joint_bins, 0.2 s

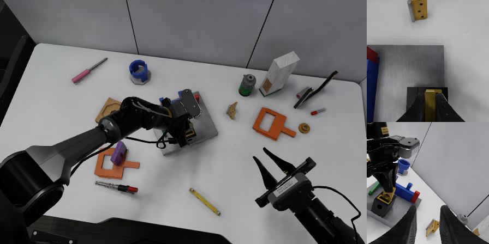R joints -10 66 -24 -77 -54 28, 292 -193 267, 74 65 -20, 66 -63 40, 21. L joints -34 116 -86 -20 35 39, 398 -9 122, 28 -44 -86, -85 -53 -1, 10. Camera 101 -46 870, 38 6 -92, 16 -99 0

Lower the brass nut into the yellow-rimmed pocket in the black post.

128 128 128 128 128 128 53 128 130 129 127 125 129 0
